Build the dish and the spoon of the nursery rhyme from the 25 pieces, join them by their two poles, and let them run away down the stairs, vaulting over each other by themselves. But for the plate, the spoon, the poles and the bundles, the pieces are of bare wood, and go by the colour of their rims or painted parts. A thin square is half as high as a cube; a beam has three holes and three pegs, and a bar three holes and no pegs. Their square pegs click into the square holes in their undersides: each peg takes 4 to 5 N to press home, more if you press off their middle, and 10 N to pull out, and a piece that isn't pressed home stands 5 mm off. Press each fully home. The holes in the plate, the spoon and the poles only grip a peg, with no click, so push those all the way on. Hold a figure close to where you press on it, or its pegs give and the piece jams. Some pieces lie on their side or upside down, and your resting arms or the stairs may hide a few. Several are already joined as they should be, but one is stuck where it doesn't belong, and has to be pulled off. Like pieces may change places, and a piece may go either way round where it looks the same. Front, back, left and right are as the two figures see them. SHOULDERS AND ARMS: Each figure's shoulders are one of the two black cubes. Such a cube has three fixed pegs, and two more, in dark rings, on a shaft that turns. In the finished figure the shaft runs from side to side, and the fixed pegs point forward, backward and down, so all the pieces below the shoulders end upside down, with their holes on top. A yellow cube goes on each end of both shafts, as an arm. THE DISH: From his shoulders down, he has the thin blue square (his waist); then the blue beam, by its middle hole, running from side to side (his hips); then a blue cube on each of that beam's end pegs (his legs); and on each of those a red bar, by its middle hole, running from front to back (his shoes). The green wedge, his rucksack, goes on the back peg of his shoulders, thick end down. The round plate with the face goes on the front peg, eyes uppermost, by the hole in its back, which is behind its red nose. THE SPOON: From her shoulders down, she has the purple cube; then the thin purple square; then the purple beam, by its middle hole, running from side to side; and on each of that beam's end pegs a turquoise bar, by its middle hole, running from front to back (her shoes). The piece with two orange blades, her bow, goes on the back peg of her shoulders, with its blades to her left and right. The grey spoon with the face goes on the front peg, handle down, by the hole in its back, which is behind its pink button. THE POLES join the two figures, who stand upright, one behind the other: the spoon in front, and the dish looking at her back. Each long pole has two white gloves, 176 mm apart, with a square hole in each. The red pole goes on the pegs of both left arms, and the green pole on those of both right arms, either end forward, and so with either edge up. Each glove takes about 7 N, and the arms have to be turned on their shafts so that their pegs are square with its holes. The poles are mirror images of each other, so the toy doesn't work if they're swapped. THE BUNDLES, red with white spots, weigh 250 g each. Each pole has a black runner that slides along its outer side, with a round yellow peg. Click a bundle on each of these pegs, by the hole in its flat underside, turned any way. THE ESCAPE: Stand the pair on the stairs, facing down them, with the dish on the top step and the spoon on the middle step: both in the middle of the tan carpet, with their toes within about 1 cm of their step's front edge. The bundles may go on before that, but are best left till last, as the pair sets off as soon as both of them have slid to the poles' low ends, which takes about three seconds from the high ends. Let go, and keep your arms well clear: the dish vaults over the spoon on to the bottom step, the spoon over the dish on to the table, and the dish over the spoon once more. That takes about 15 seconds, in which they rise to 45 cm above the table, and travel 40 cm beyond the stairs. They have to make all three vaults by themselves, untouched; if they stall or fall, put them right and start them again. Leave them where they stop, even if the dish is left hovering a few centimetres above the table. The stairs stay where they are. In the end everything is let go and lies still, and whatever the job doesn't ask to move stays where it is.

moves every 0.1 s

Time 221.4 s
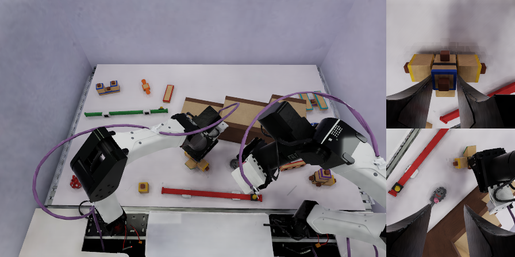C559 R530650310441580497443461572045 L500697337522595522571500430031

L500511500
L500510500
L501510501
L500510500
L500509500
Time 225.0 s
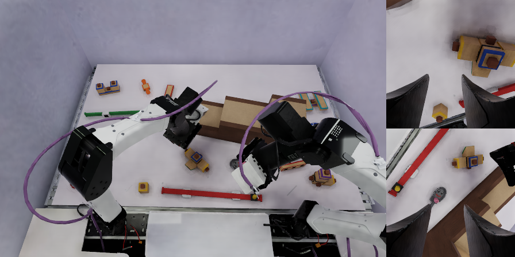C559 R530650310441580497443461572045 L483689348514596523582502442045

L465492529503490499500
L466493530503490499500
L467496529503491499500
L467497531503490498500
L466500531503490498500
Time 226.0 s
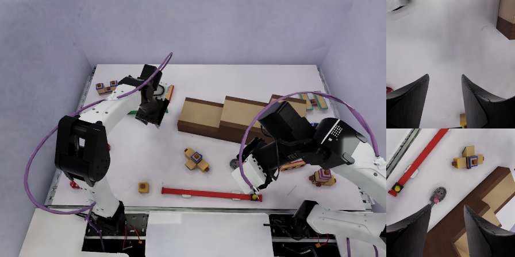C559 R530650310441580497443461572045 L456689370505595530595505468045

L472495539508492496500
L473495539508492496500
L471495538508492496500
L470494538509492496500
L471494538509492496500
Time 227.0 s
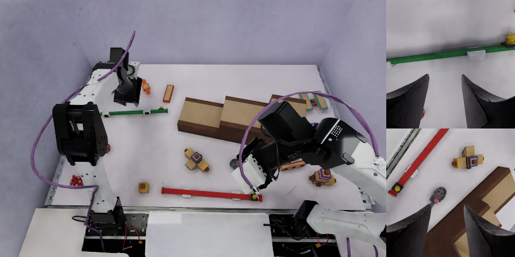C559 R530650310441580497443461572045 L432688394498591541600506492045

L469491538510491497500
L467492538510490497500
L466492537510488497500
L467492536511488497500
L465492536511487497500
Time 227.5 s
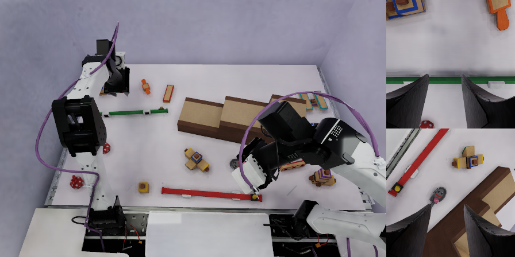C559 R530650310441580497443461572045 L420687407494588547600505504045

L466493534511487497500
L467493534510488497500
L474493527509490498500
L478496523508492498500
L483498518507493499500
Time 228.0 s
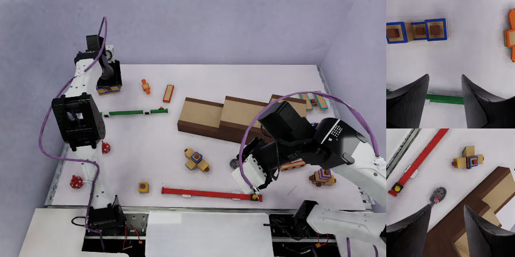C559 R530650310441580497443461572045 L411687416490585551599503515045

L484498518507493499500
L484498518506494499500
L485497517507494499500
L486495515506495499500
L489497511505496499500
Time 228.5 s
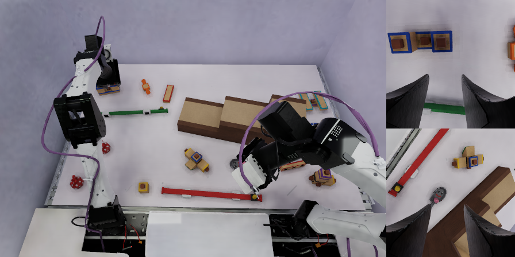C559 R530650310441580497443461572045 L408689419489584553598502518045

L490498512505496500500
L491500511505496500500
L491500511505497500500
L491498511505497499500
L492495511506497500500
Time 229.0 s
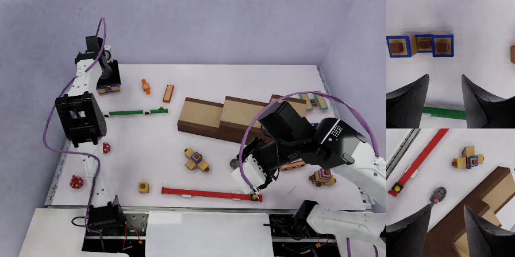C559 R530650310441580497443461572045 L408691420489585552598502519045

L492493510506497500500
L492492509506497500500
L492492509506497500500
L492492509506497500500
L492492509506497500500
L492492508505497500500
L493493507505497500500
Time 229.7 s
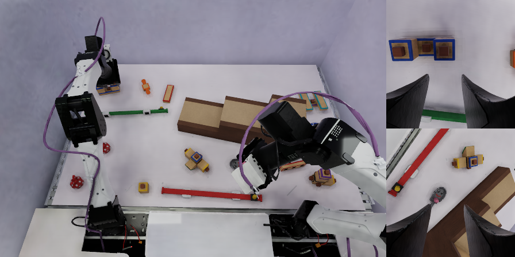C559 R530650310441580497443461572045 L407691422488584554598501520045

L495494505504498500500
L497495505503499500500
L498496503
L498496502
L498496502
L499496502
L499496502
L498496502
L498496502
L498496502
L498496502
L499496502
L499496502
L499496502
L499496502
L500501506502499499510
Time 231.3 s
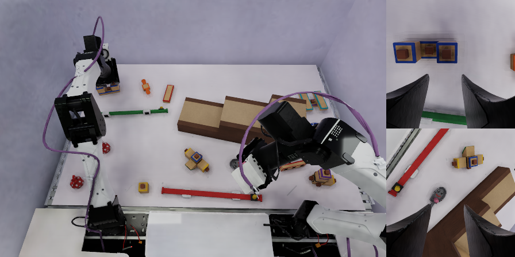C559 R530650310441580497443461572045 L406690422487583555598501521046

L500505509503499499510
L500505510503499500508
L500507508
L500510508
L499512510
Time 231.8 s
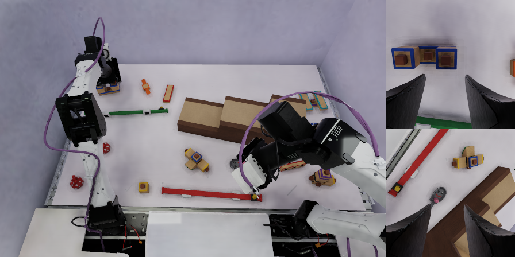C559 R530650310441580497443461572045 L406692425487582556598500522055

L499510509
L499511509
L499509508
L499507509
L499506508
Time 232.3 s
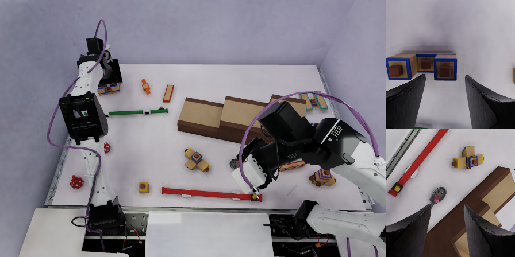C559 R530650310441580497443461572045 L405696427487582556598500522055

L499507507
L499507507
L499506506
L500506505
L500506504
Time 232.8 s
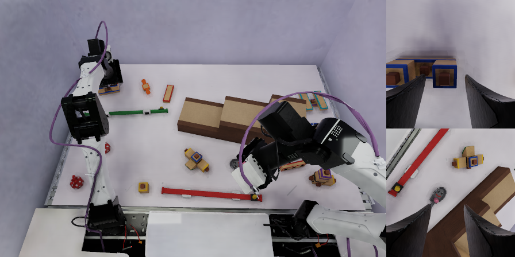C559 R530650310441580497443461572045 L405698429487581557598500522055

L500504504
L500503503
L500501502
L500500503
L500500502
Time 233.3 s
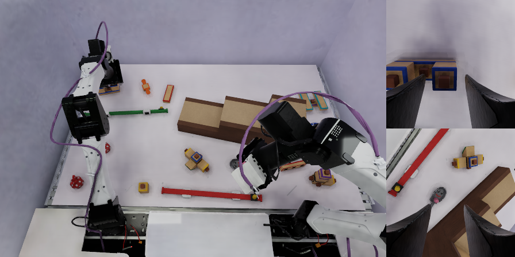C559 R530650310441580497443461572045 L405699430487581557598500522055

L500501502
L500502501
L500502500
L500502500
L500502500
L501502500
L501502500
L500502500
L500502500
L500502500
L500502500
L500502500
L500502500499500499460
L500502500499500499460
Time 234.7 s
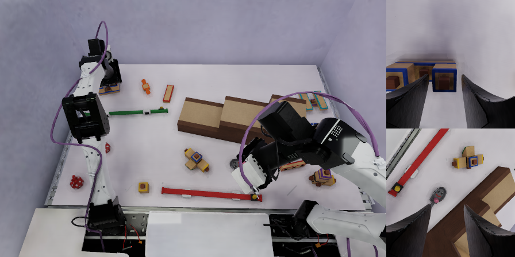C559 R530650310441580497443461572045 L405698430487581557598500522038

L501502500499500500460
L501502497498500500470
L501502496498500499470
L501502496498500499470
L501502496
L501502496
L501502496
L501502496
L501502496
L501502496
L501502496
L501502496
L501502496
L501502496
L501502496
L501502496
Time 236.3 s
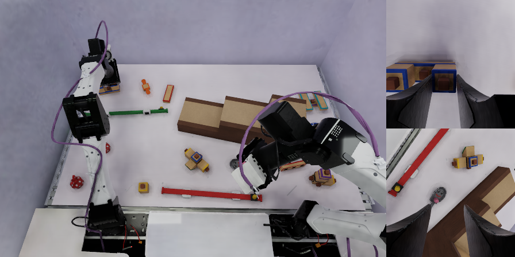C559 R530650310441580497443461572045 L405698431487581558598500522031

L501502497
L500502497
L500502497
L500502498
L500502498
L500502498
L500502498
L500502498
L500502498
L500502498
L500502498
L500499498
L500495498
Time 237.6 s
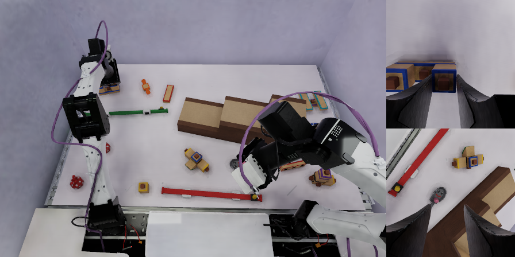C559 R530650310441580497443461572045 L405698430487581557598500522031

L501488497
L503479497
L512475489497502501490
L521474480494503501490
L527474475493504500490
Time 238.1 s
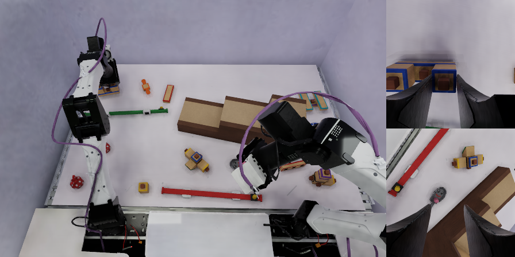C559 R530650310441580497443461572045 L406697426488585551598501522031

L532470470493506501490
L536464466495507501490
L534462465496507502490
L532463464497507503490
L530467464498507503490
